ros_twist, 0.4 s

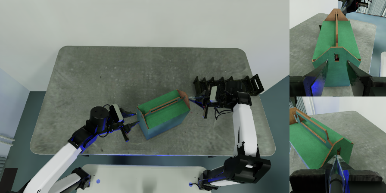R 357 -209 249, 27 86 -43, 95 -30 -1, 0. L 252 47 258, 39 -81 -44, -90 -44 1, 34. Camera 15 13 959, 44 -1 -90, 2 -100 2

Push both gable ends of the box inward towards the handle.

right_twist: {linear: {x: -0.018, y: 0.045, z: -0.002}, angular: {x: 0.00, y: 0.00, z: 0.01}}
right_gripper: {position: 0.000}
left_twist: {linear: {x: 0.024, y: -0.046, z: -0.003}, angular: {x: 0.00, y: 0.00, z: 0.00}}
left_gripper: {position: 0.035}
